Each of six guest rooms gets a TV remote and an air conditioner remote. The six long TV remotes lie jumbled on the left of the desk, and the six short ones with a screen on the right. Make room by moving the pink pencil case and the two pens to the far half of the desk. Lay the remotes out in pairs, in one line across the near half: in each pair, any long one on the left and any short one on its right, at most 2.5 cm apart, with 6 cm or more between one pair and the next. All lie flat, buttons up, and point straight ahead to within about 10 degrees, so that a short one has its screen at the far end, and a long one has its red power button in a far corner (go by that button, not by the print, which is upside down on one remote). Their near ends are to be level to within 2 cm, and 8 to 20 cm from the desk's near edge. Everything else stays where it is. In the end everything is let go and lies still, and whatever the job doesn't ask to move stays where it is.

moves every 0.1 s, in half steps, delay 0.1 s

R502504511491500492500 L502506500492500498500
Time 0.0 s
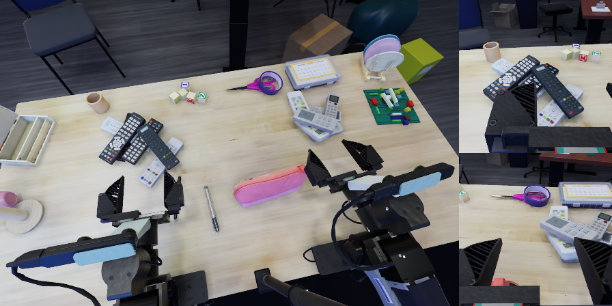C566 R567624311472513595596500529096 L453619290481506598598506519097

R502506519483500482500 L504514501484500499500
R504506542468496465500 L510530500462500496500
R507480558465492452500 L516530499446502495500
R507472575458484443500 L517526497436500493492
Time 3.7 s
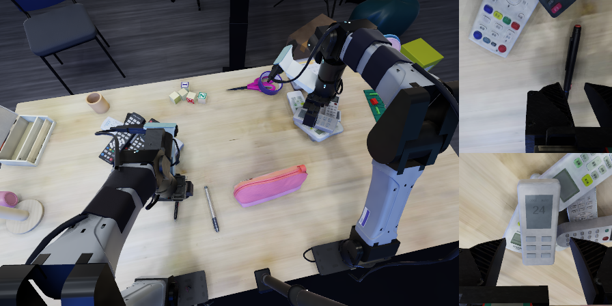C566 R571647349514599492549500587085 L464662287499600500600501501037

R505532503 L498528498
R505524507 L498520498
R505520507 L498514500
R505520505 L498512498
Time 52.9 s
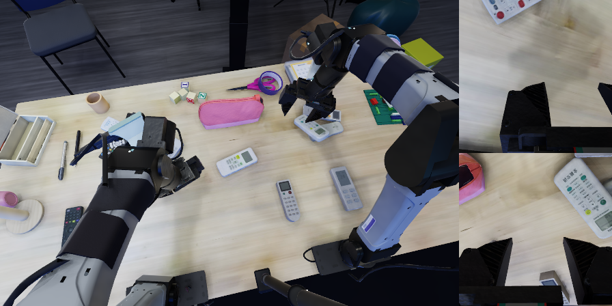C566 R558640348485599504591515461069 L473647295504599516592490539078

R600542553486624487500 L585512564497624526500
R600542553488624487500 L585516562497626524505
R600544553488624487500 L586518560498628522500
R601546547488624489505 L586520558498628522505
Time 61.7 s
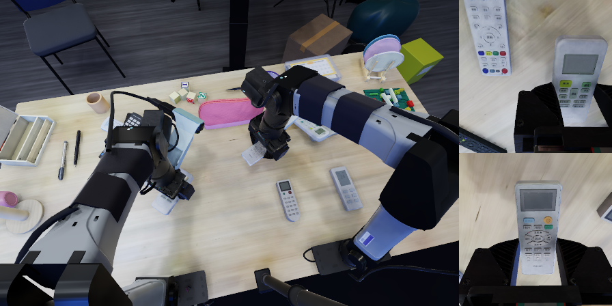C566 R522645315493600499566504425046 L460650287499600495590499456054

R365476412513440515490 L400494447511462498490
R358474414513440517490 L401494445508466500490
R351474419513440519490 L400496441506468499490
R351486419511438516490 L400496439506468501490
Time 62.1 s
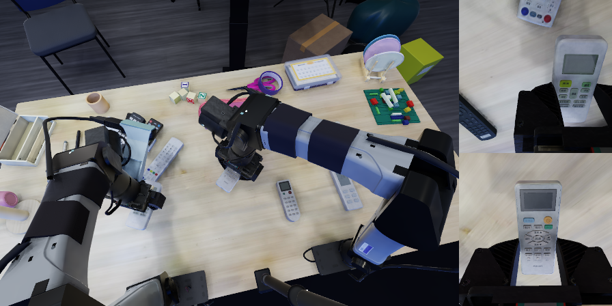C566 R501641297487599500587511452046 L441649278500600496598499481054

R356498416510438512490 L401498435504470501490
R358500412510438510490 L401498435504470503490
R357496410510438510490 L399500435502470502490
R364498407511438508490 L398510441501470504490
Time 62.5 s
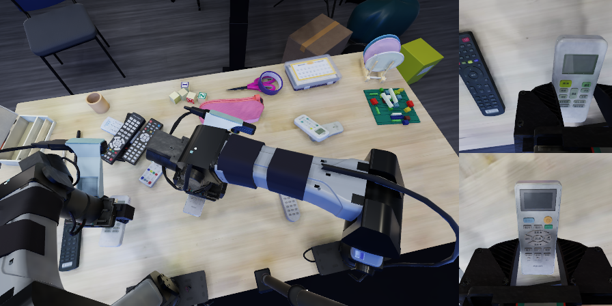C566 R476641282481598500597519483046 L424650266502600496600498506054

R372504405509436504490 L393516446501472506490
R404554421506446491490 L415540469504484509490
R431600439504454480490 L433560491506494511490
R478618469501472474490 L456560507508504512490
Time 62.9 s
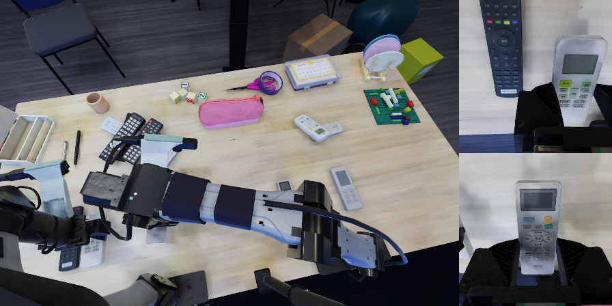C566 R454645266478598497597522513046 L411655257504600494597497522054

R506610491501484474490 L472556509506506509490
R522566504502492482490 L478538508506506509490
R509528508501496494490 L478526510506504511490
R500508510 L482518507506504509490
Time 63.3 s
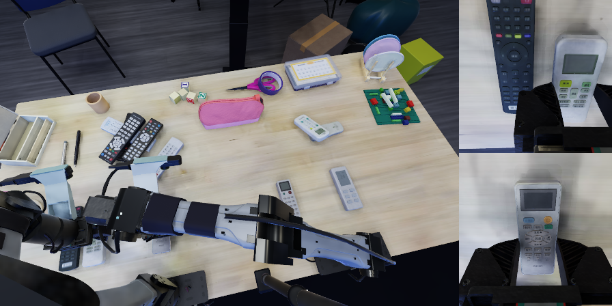C566 R454660264490599495598511518046 L410662258503600495598498521054

R500508510 L487512504505504507490
R500506510 L491510502503504505490
R500506510 L494510501503502505490
R500506510 L494508501503502505490
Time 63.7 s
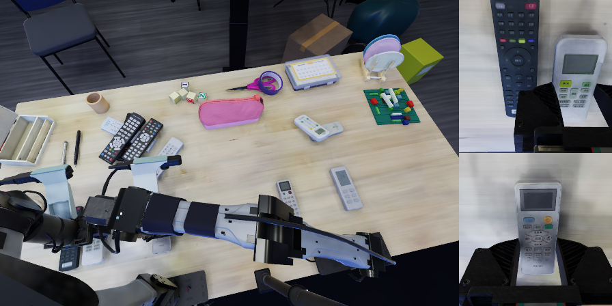C566 R454660264490599495598511518046 L409662258502600495598499520054

R500506510 L494508501503502505490
R500508510 L494506501
R498506510 L494502501
R496502509 L496500501
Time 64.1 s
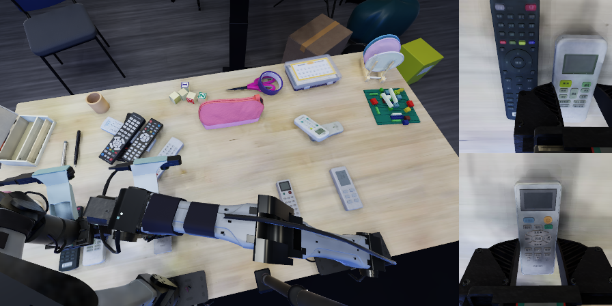C566 R455661264492600495598509519046 L409663258501600496598500519054

R495498507
R495500505
R495496503
R496496501
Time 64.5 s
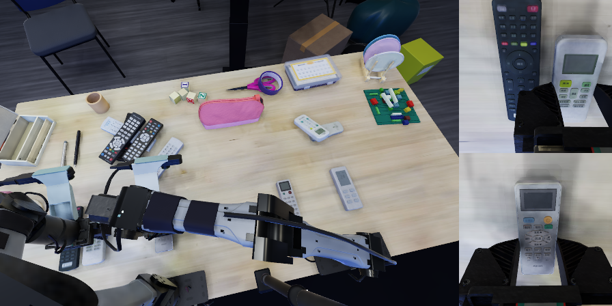C566 R455662264491600495598509519046 L408664258501600497598500519054

R498498502
hold
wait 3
R500498502502500500514 L500496500500500500514
R500498500502500500507 L500496500500500502508
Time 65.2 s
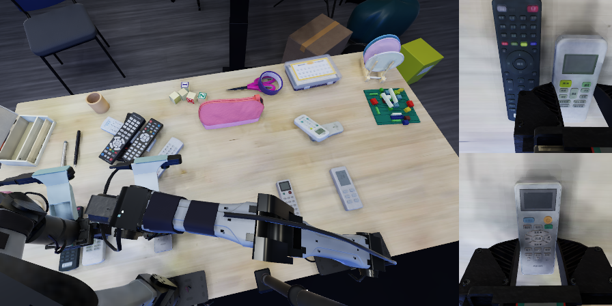C566 R455662264491599495598510519047 L408664258501600497598500519055

R500498500502500500506 L500496500500500500506
hold
hold
R500496498
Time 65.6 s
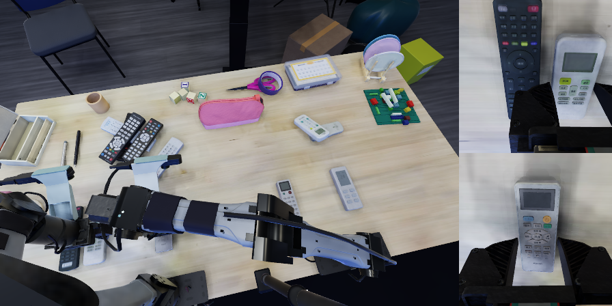C566 R455662265491600496598510519053 L408663258500600497598500519062

R500496498
R498484498500500502500 L500494500
R496472499501500506500 L500490500
R492444498502500513500 L500474500
R488416500502500519500 L500458500
R484388501503500525500 L498438502
R481372502505500527500 L495426503
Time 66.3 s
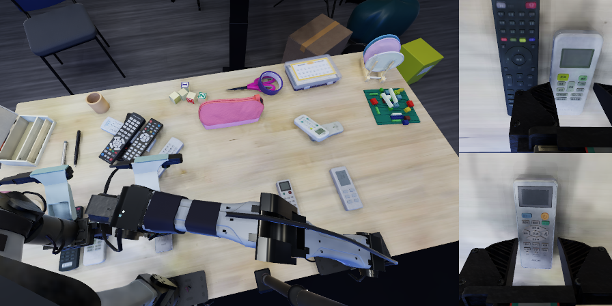C566 R455656265487599497597513519053 L408660258500600497598500519062

R510384520504498523500 L503422505
R541404541503494515500 L511422504498502498500
R583438574502492502504 L530440522496510497500
R600460600500488498505 L546456544496518497500
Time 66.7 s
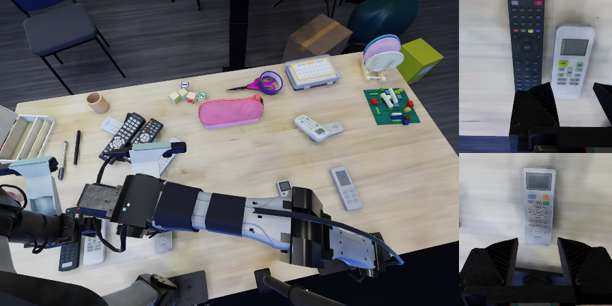C566 R461643269482598498596518521054 L407648260498600498598503518062

R613482606499486494506 L560476565496524497500
R616490601498480491500 L561488573498524498500
R612490590497476493505 L556494575500522500505
R611488586497474493500 L552496578500520502505
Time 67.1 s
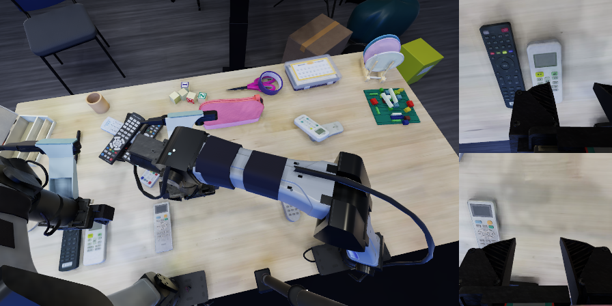C566 R482643289491600498597509523061 L418647271498600497600502501063

R616488584495474493505 L549498583499520504505
R617488587495474493500 L548500585499520504500
R621490588496474491505 L546508585500520502500
R628492585495474487500 L546512585498520502500
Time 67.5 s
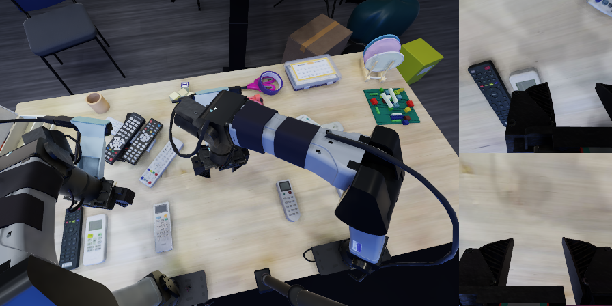C566 R501644306496600497596505529067 L428646283497600499599503485067

R634492582495474485505 L546512587497520504500
R643492580494474480500 L545512593499520504500
R648496577492474478505 L545512591499520506506
R648496577491474476500 L545514591499520506506
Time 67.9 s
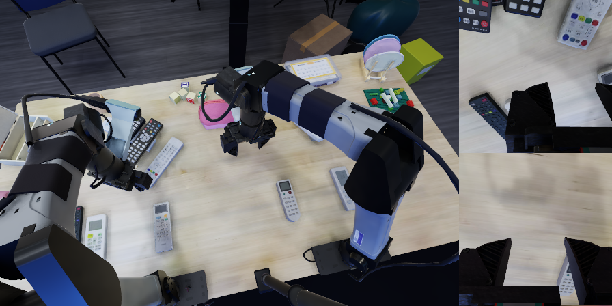C566 R521644323502600497594499535073 L437647296496600499595503471070

R643498580489474475505 L545514591499520506505
R638504583488474477500 L547514589499522504500
R640516583485474474505 L541516580499520504500
R644524576481474474500 L539516569497518504500
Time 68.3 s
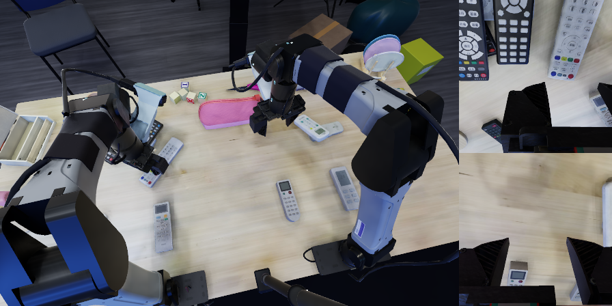C566 R543643340510599499591491541079 L445647309494600501590506458074

R629520569480474476500 L532516553495514505500
R617518558480476478500 L528516544495512505500
R587514534479480482500 L519516528493510503500
R563514513480484486500 L513516519491506502500
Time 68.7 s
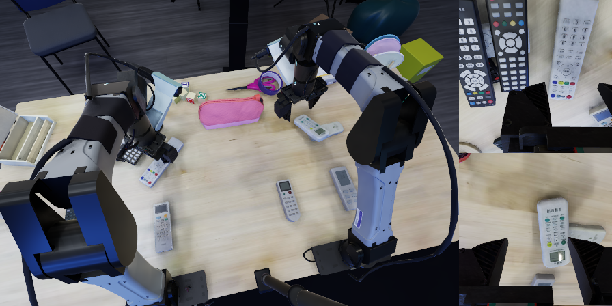C566 R561645355520598499586483548080 L450648317493600503587508451074

R535514489480488490500 L506516511491504502500
R518512479481490492500 L507518505491504502500
R510512480483494494500 L507518504492502500500
R508514481485496495500 L505518503494502501500
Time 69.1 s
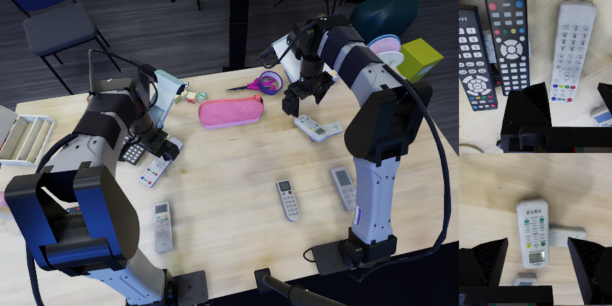C566 R565644356523597498583482552080 L450647318492600502587508451074

R507514483487498495500 L505518503494502501500
R506516481486498497500 L505518503494502501500
R506514483486498497500 L505514503494502501500
R502508488490500498500 L504508503
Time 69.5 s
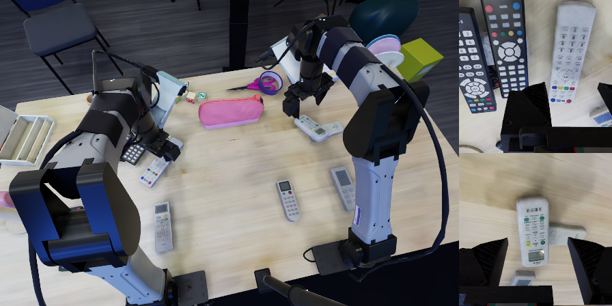C566 R565646355524597494583483554080 L450650318492600500586507450074

R502502492
R501498496
hold
hold
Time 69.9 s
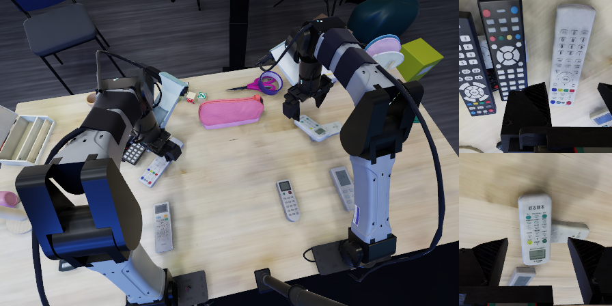C566 R565647354525596491582484554080 L450650318492600499586506450074

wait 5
R505516497496500499500 L498518498496500499500
R508534491492502498500 L498534498492500498500
R513556486484502497500 L499558496488500500500
R518578481478504496500 L497572495484500499500
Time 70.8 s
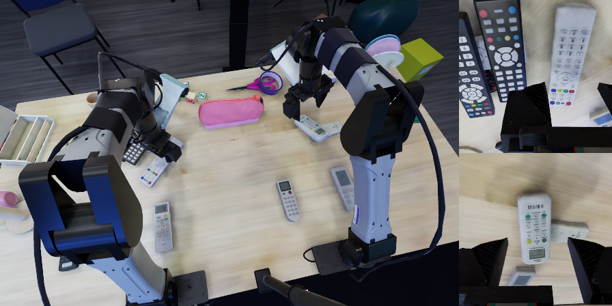C566 R566647354525596490583484554080 L451653317493600495586504449074

R516584481476502495500 L496568497488498500500
R514574480480502496500 L498558502492500498500
R507552485486500497500 L496538507
R502534490492500498500 L496528507502500500500
